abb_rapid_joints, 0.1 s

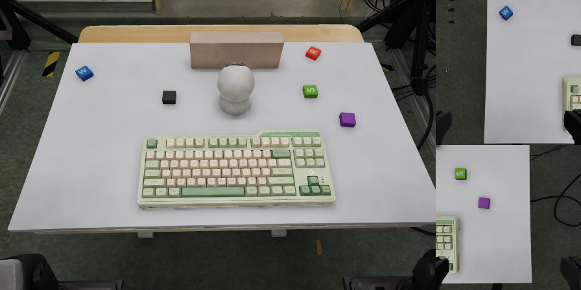R joints -12 76 98 -84 -5 -11, 272 -331 304, 48 0 -88, 0 -100 0, 81. L joints 13 76 98 -83 5 11, 275 336 307, 49 1 -87, 1 -100 -1, 81. Camera -47 36 550, 54 -2 -84, -2 -100 1
T_ROB_R: MoveAbsJ [-12.1,76.1,97.6,-83.5,-5.4,-10.8], vmax, fine, tool0;
T_ROB_R: g_MoveTo 81.2;
T_ROB_L: MoveAbsJ [12.7,76.0,98.0,-82.8,5.4,10.5], vmax, fine, tool0;
T_ROB_L: g_MoveTo 81.2;

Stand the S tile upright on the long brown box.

T_ROB_R: MoveAbsJ [-11.6,76.6,96.8,-82.8,-6.0,-12.1], vmax, fine, tool0;
T_ROB_R: g_MoveTo 50.7;
